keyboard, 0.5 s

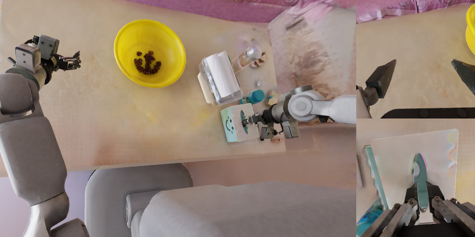R 558 723 157, 0 100 0, -97 0 -23, 16. L -148 717 372, 20 59 78, 97 -1 -24, 88. Camera 850, 33 92 20, 94 -33 0

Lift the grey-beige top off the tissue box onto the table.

R> a59 r1 s21 z19
